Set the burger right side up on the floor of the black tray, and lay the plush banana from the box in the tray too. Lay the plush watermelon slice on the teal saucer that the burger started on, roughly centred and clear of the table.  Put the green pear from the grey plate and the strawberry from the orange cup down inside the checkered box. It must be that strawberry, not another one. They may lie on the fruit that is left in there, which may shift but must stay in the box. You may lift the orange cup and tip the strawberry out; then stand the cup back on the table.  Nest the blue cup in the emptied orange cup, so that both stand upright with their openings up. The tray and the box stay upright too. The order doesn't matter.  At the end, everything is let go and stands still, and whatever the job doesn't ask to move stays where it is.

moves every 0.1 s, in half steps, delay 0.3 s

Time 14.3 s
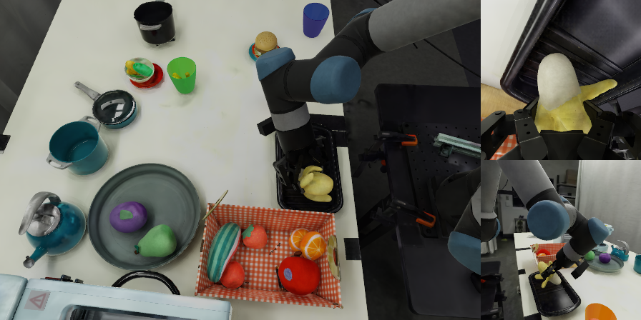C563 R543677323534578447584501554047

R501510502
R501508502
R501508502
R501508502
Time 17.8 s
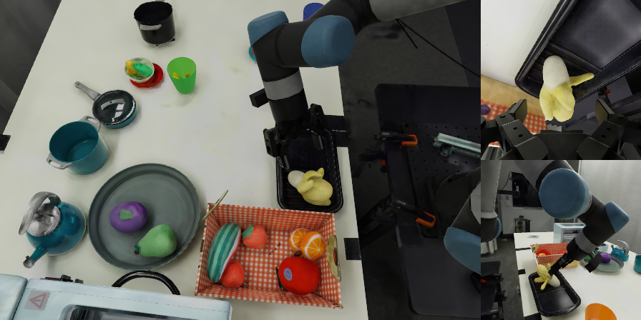C563 R538664335532579448585500553085

R497490508
R496492506
R497494504
R497496504
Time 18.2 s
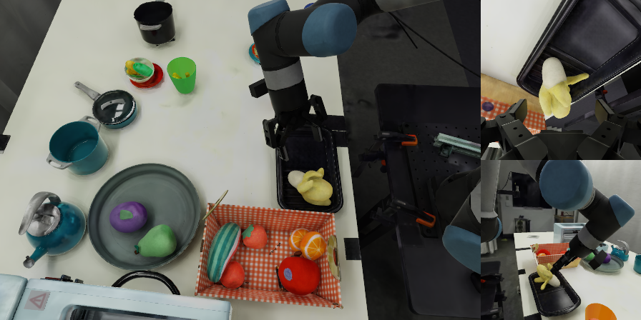C563 R537662338531580449585501553085

hold
hold
hold
hold
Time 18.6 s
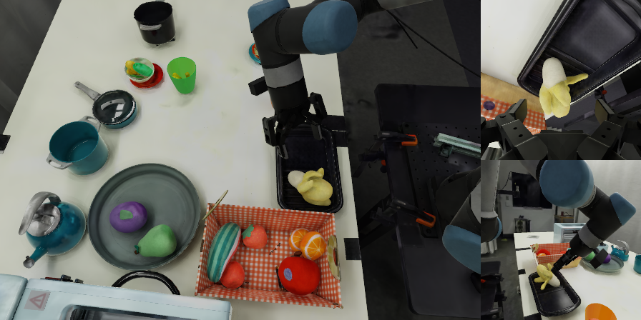C563 R537661338531581449585501553085

hold
R498502505501498502500
R489504523501494506500
R477504550503488516500
R462506589506480526500
R449506626507470534500
R439506661511460543500
R435504694516452548500
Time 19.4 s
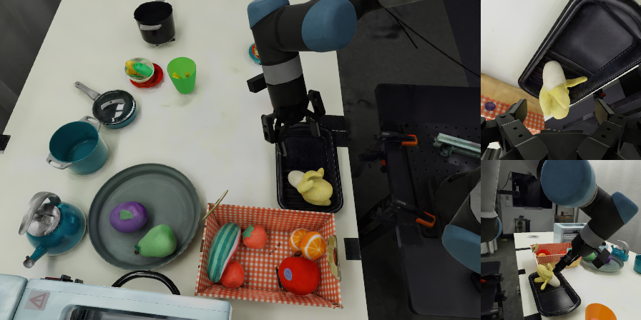C563 R536661341530582451583503555085

R434502721519444551500
R438498744524440551500
R444494761527436549500
R460494702523450535500
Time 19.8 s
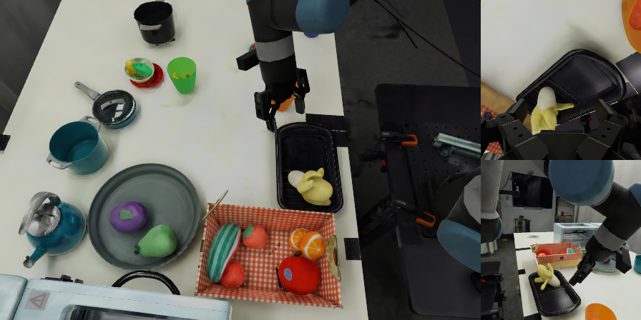C563 R530661356523587457575512565085

R469490707526448532500
R477488710527448529500
R483484722531444528500
R492480727532442527500
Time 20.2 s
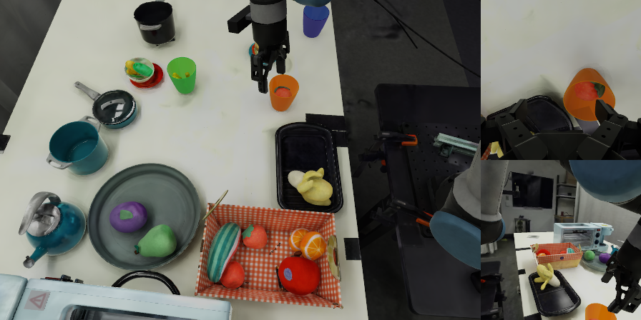C563 R522660387512595472550519584085

R498478717533444522500
R504478692530450517500
R509482659526460512500
R509488617519472507500
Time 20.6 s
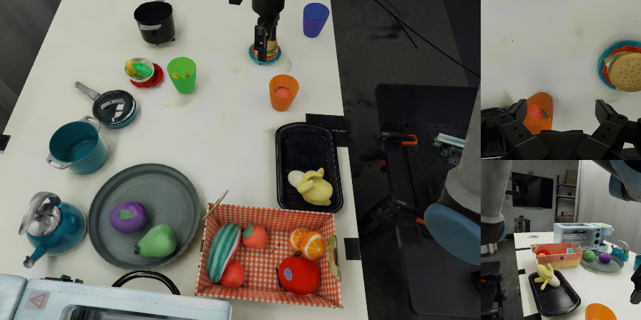C563 R519658413505599486528512595085

R506494574512482503500
R505500544507490501500
R501502522504494500500
R501504511
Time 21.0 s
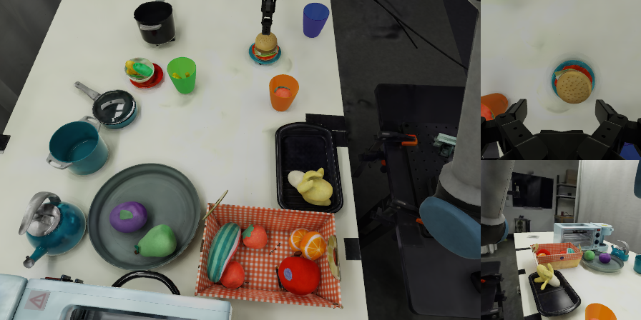C563 R520655432501600497511503599085

R500504504
R499506503
R499506503
R500504500
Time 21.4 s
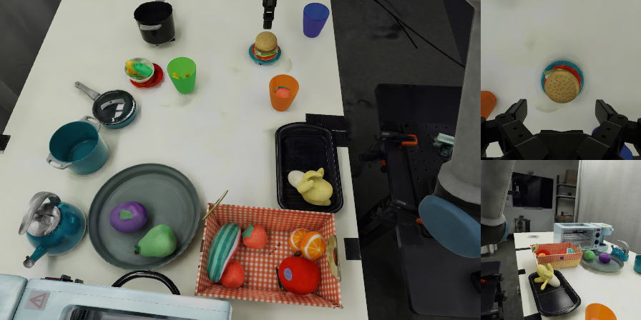C563 R520655437500600500507500600085

hold
hold
hold
hold
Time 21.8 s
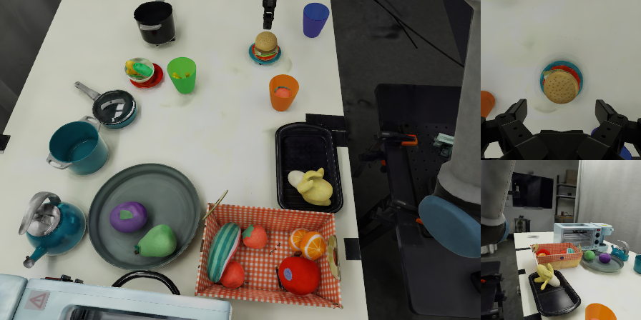C563 R520655437500600500506500600085

R502512499
R502524499
R502536499
R504542498
R504548498
R504550498
R503552496
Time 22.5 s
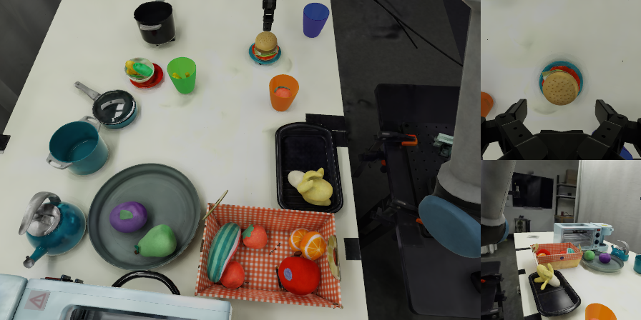C563 R520657437500600500506500600085

R505550496
R505548496
R505540496
R503536496
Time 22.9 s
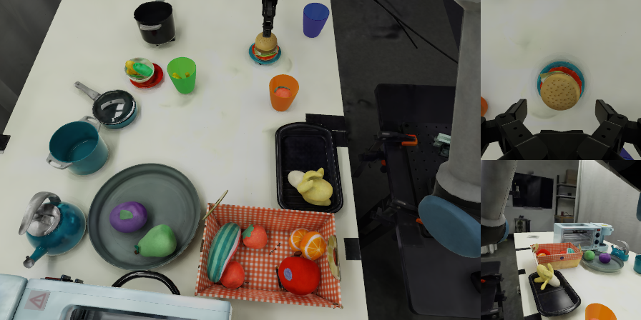C563 R521663437500600500506500600085

R503534496
R501534497
R501532497
R501530497
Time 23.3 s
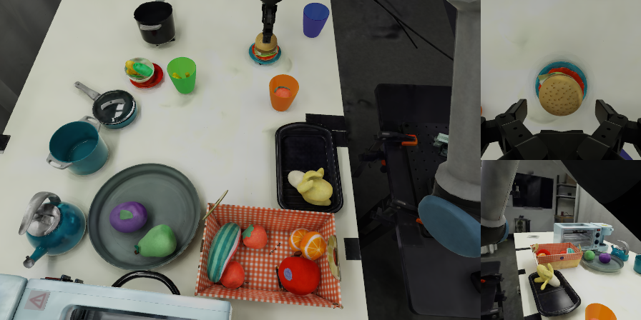C563 R521667437500600500506500600085

R501528497
R501526497
R503524496
R503522496
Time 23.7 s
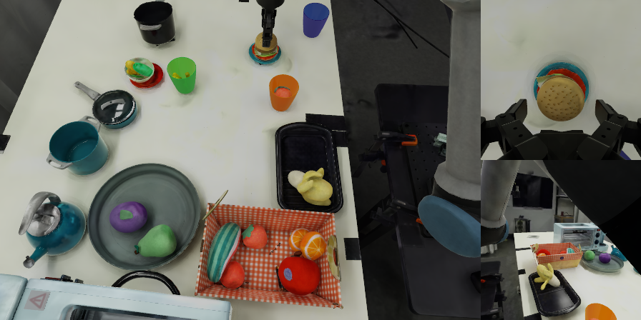C563 R521671437500600500506500600085

R503520496
R501518497
R501516497
R501516497
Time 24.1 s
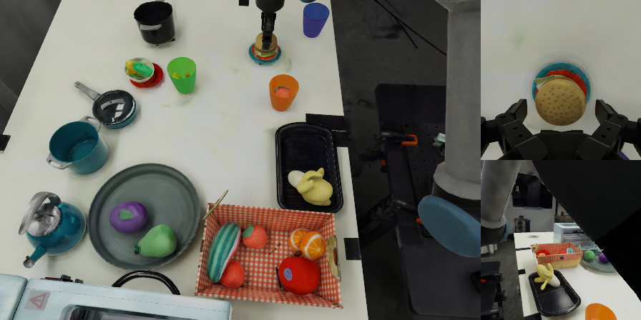C563 R521674437500600500506500600085

R501514497
R501514497
R503512496
R503512496
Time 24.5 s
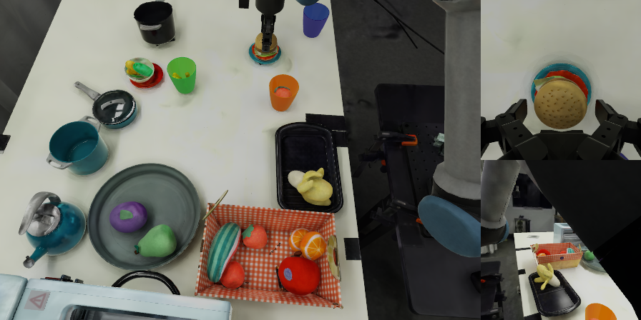C563 R521675437500600500506500600085

R503512496
R501512497
R501512497
R501512497
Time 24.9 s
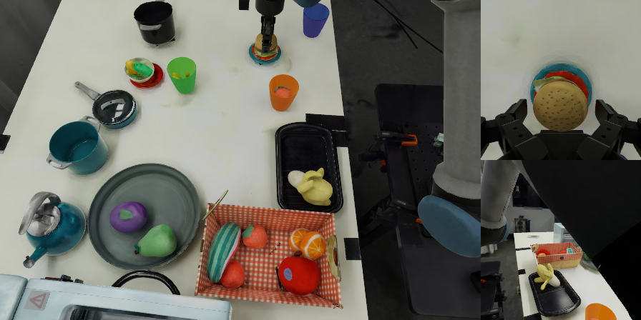C563 R521676437500600500506500600085

R501512497
R501510497
R500510496
R502508495
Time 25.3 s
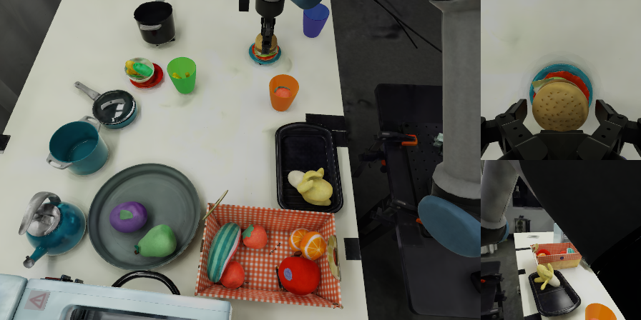C563 R521677438500600500506500600085

R502506495
R502506495
R501504497
R501504497
